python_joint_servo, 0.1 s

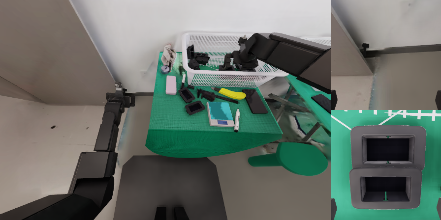R joints -68 43 78 -68 -81 -25 63, 701 -346 74, 30 -1 -95, -2 -100 1, 99. L joints 6 -9 1 87 -1 -1 -35, 607 276 -49, 84 10 -54, 1 -99 -17, 99. Torso joints 200. Base. Camera 218 27 460, 50 0 -87, 0 -100 0
right.servo_j([-1.193, 0.751, 1.366, -1.181, -1.406, -0.439, 1.097])
right.gripper.move(0.099)
left.servo_j([0.098, -0.149, 0.012, 1.515, -0.018, -0.018, -0.619])
left.gripper.move(0.099)
torso.move(0.200)
base.move(0.000, 0.000, 0.000)

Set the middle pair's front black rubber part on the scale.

right.servo_j([-1.182, 0.748, 1.366, -1.174, -1.406, -0.435, 1.086])
right.gripper.move(0.100)
